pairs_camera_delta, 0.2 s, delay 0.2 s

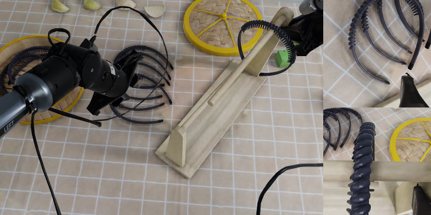R 250 -159 741, -61 -11 78, 61 -69 38, 11. L -68 -38 762, 30 12 95, 63 -77 -10, 23. Camera 753, 0 -50 -86

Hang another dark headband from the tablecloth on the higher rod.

R: position x=+0 y=+0 z=+0 rotation rx=+0.1 ry=+0.0 rz=+0.0 grip=-5 | L: position x=-9 y=+18 z=+10 rotation rx=-15.8 ry=-7.2 rz=-11.9 grip=+1
